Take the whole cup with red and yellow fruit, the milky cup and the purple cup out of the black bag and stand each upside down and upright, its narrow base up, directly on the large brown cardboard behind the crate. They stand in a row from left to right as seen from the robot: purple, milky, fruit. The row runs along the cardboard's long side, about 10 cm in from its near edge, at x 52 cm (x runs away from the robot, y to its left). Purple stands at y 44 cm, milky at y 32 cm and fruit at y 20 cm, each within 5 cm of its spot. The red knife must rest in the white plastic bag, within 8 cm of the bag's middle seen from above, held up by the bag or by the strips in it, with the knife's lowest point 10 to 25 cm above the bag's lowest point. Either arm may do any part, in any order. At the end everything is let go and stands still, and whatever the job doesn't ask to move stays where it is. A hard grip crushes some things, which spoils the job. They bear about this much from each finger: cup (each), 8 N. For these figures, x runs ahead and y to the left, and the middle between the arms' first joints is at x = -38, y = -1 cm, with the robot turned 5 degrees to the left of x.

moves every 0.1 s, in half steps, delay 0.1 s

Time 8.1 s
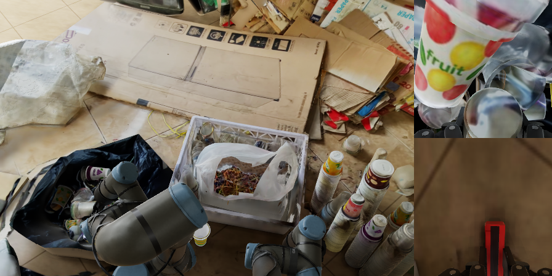C553 R573854380489599505472502404020 L399835422448586503501504400052

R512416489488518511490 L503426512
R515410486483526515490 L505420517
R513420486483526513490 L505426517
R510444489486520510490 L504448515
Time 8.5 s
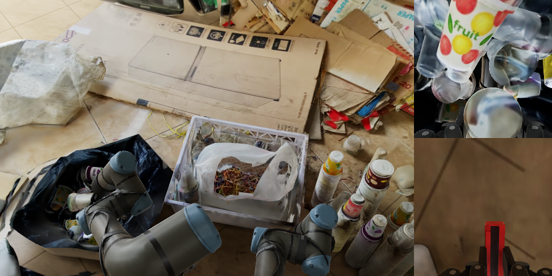C553 R575839378483599499462493408020 L399821424448586503501504400052

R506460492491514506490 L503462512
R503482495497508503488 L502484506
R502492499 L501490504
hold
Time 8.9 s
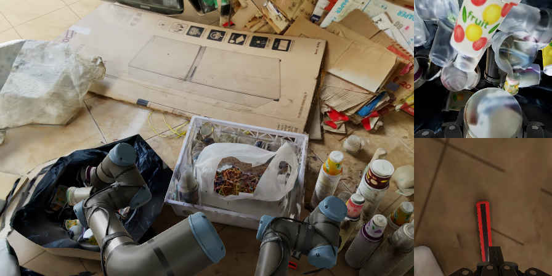C553 R576832377479598496454486412001 L399815426448585503501504400052

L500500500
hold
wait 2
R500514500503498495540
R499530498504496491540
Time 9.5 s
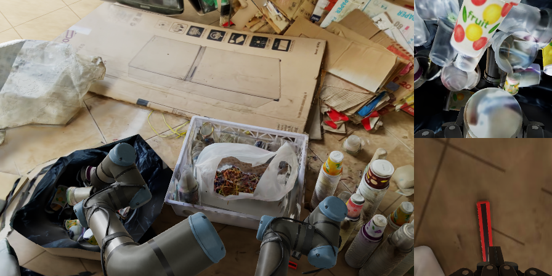C553 R576832377479598496454486412001 L399815426448585503501504400052

R499554498508492483539
R499568498510490481526
R499570498510490483513
R499564498507492486500
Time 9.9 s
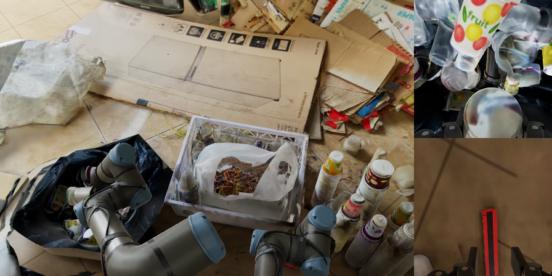C553 R576842377489599501458496410040 L399815426448585503501504400052

R498552499504496493500
R498546501
R498534501
R498528501
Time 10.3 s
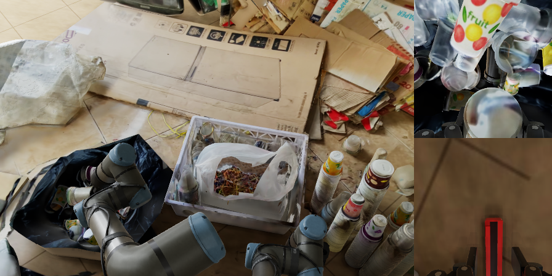C553 R576852377493600503460500408040 L400815426448585503501504400052

R498520499
R498516499
R499510498
R500504500
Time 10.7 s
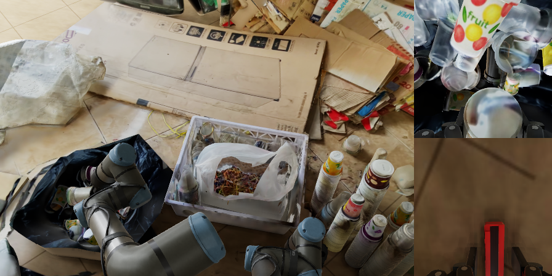C553 R576855377493600503460500408040 L400815426448585503501504400052

hold
hold
hold
R500500500499498498460
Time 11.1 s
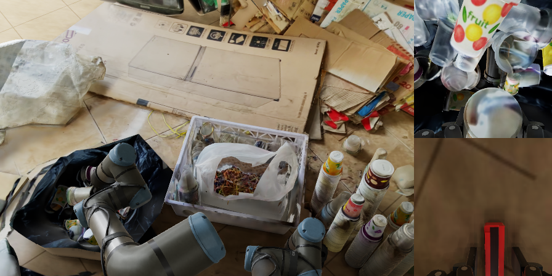C553 R576855377493600503460500408040 L400815426448585503501504400052

R500500500499498498460
R500500500499498498461
R499500498498500501477
R499500498498500501480
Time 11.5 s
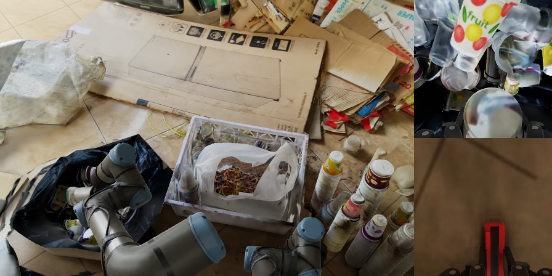C553 R576855377494600503461500408020 L400815426448585503501504400052

R500500500500500500480
R501500502500500500480
hold
R500482500
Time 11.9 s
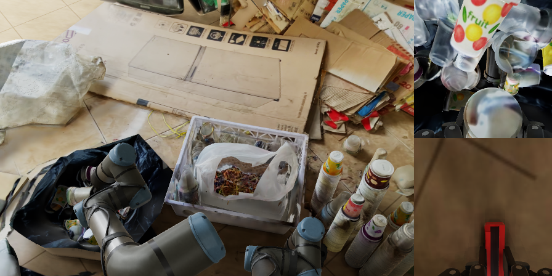C553 R576855377494600502460500408020 L400815426448585503501504400052

R501466498
R504432501497504505490
R506414500493508512490
R505406503490512517490
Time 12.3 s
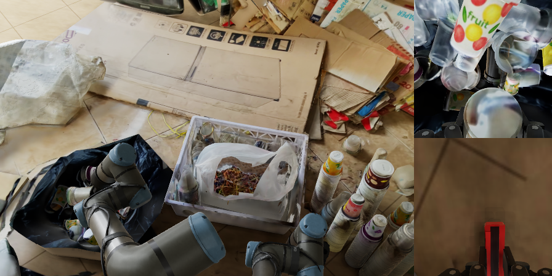C553 R576848376492600501459497409020 L400815426448585503501504400052

R504416501488512518490
R502440501489510513490
R502458501492506510490
R501480502497502505490
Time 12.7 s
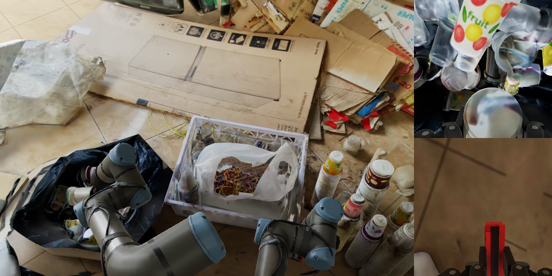C553 R577834376482598494453486413020 L400815426448585503501504400052

R501490502
hold
hold
R506484498498502499490 L503488512501498498500
R514468496493504496490 L508476523503498495500
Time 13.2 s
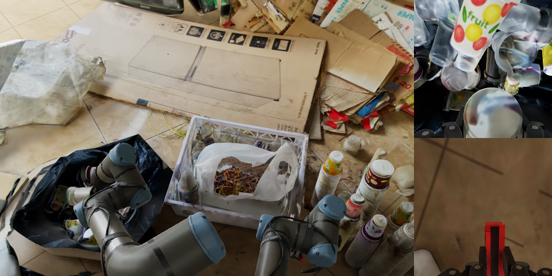C553 R577832376480598494453485413020 L400815426448586503501504400052

R528432495485508491490 L516448554508496490500
R538408494480512489490 L523432574511494485500
R539380500483510490490 L535422604513490478500
R534370506487508491490 L545426618514488476500
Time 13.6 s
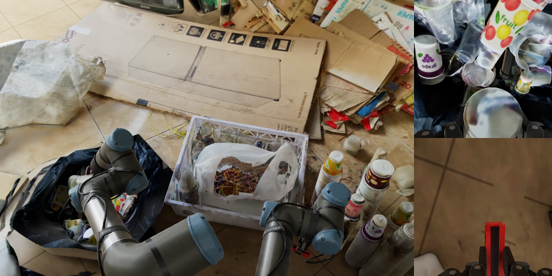C553 R582819375485598485448479417020 L403805436455589506504509400052

R525360516496502493490 L557442632515486471500
R518358522502500493490 L562458635515486469500
R513358528507496494490 L569484637512486468500
R513358528507496494490 L573496636512486468500
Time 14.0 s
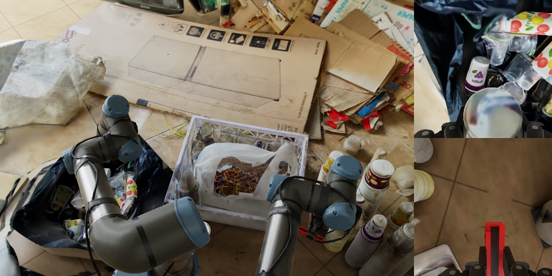C553 R586794378489598483445480419020 L413795460471595511515516403052

R503360534507506494490 L575508638512484466500
R490364540507518494490 L575508638512484466500
R455404549506546492490 L573512638510484466500
R430440555504566491490 L574510636510486466500
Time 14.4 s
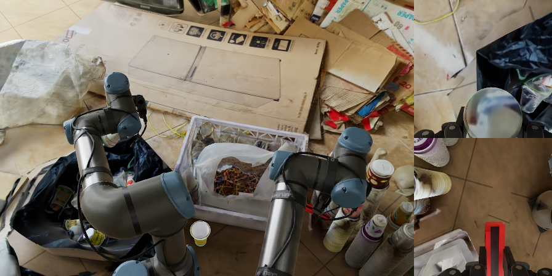C553 R586769385492599488439486422020 L427796486490598517529519406052

R408480559504582491490 L574510636512486466500
R405492558504584493490 L575510638512484466500
R405506556504586493490 L573510638512484466500
R406508553504586493490 L573510638512484466500
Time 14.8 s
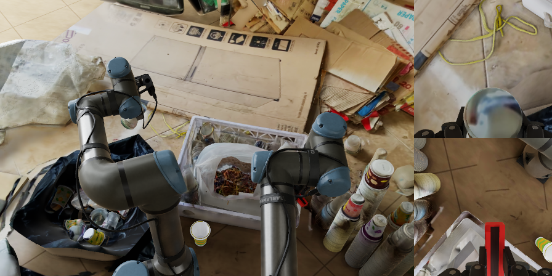C553 R570764396493600495408491462020 L440797511510596525542518411052

R405508556504586493490 L575510638512486466500
R404506554504586493490 L575510640512484468500
R405506556504586493490 L575510638512484468500
R407506555504586493490 L575512638512484466500
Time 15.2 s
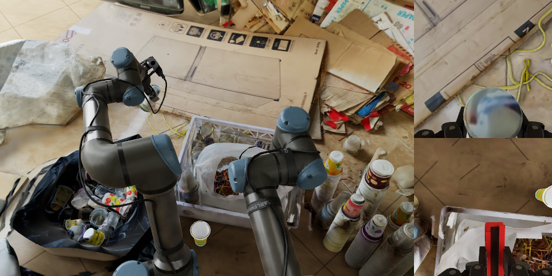C553 R552765406496600501401496516020 L454799536527590534554515417052

R405508556504586493490 L574518636510486466500
R405506556502586493490 L574524636510486466500
R408518553502582493490 L570556618509488471500
R414532549504578493490 L565586605507490471500
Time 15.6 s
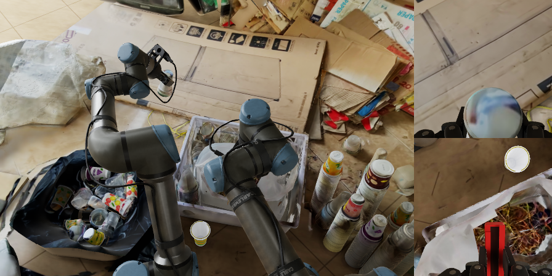C553 R537767414501600503421499561020 L466801558540582542563509423052

R445568533503552495490 L555612577505492478500
R472596518501528498490 L547614560501494481500
R498608509500508500490 L532604537501496489500
R505600511 L521592526500498492500
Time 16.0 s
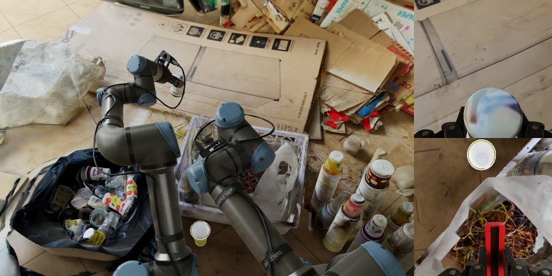C553 R525780421506600503448500586020 L477821575550572548569501427052

R522584519 L509568512
R529572525 L505558503
R537560530 L502540499
R537558532 L502536499
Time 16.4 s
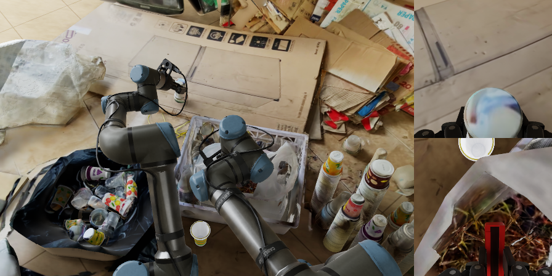C553 R529795425506600504449500586020 L479832578551571549569500428052

R527550524 L502522499
R516544514 L502512499
R505534505 L502504499
R505530503 L502504499
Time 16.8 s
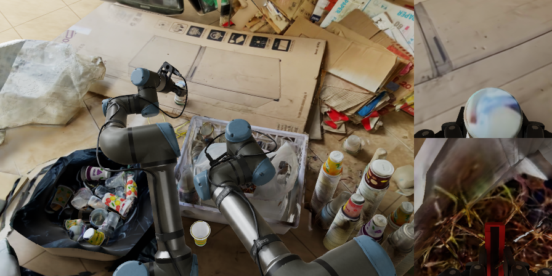C553 R533804429505600503449500586020 L479835578551571549569500428052

R501516502 L502504499
R502508499
R500500500
hold
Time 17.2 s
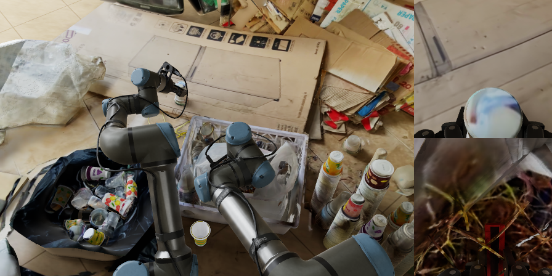C553 R533807429506600503449500586020 L479836578551571548569500428052

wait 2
R500498500499500498514 L500500500500500500516
R500498500500500500514 L500500500500500500516
R500482500500500500514 L492486492500500500515
R498466499500500500508 L483472484
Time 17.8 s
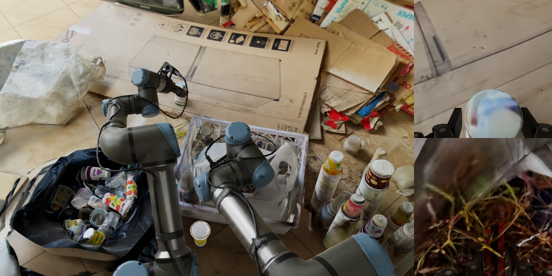C553 R533807429506600503449500586030 L479836577551571548569499428066

R497430495 L462434464
R496410493 L448404450498498499500
R497382490 L439382425490492494500
R497370488 L440378410481488490500
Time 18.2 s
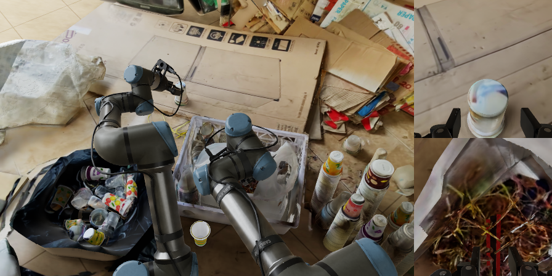C553 R533794428506600503449500586034 L472825570551572547570498428068

R509366485500500500540 L437386394474482488500
R520372482500500500540 L436396389472478489500
R532396481500500500540 L435426376464470489500
R533414483500500500540 L433446369458466488500
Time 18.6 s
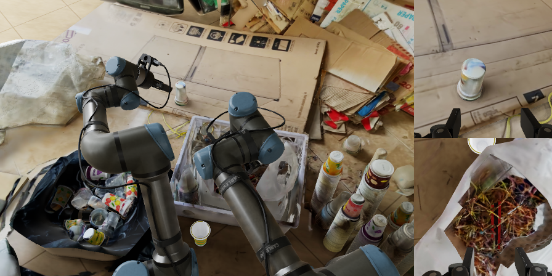C553 R535770426506600503449500586054 L461806551551575541577481439068

R526446489500500500527 L431474363452462490500
R519460493500500500514 L431484363452460490500
R509482496 L433494362450458492500
R505492497 L433494362450458490500
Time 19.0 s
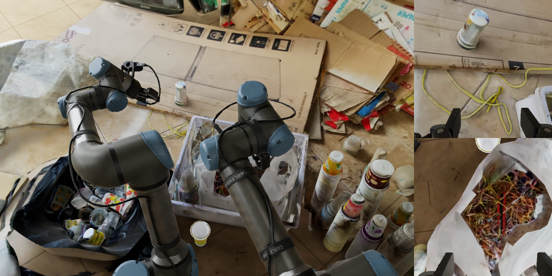C553 R539760424506600503449500586087 L449802526548583529586461468068

L435494362450458492500
L435494362452458490500
L435494362450458492500
L433494362450460490500
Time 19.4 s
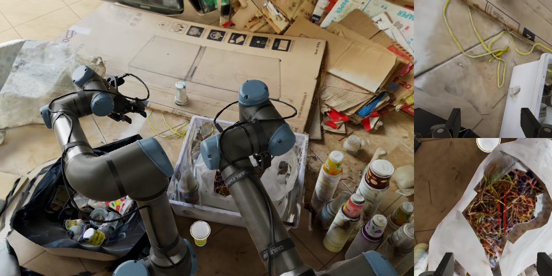C553 R540760424506600503449500586087 L438801500548587514587451506068

L435494362450460490500
L435494362450458490500
L437496361450458492500
L435496362450458492500
